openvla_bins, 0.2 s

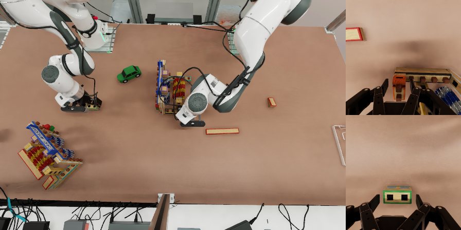R -479 -54 969, 0 32 95, -100 -4 2, 87. L 97 -26 934, 2 7 100, -100 -1 2, 58. Camera 935, 0 -32 -95

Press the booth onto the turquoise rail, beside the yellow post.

128 128 128 128 128 128 254 128 128 128 128 128 128 170
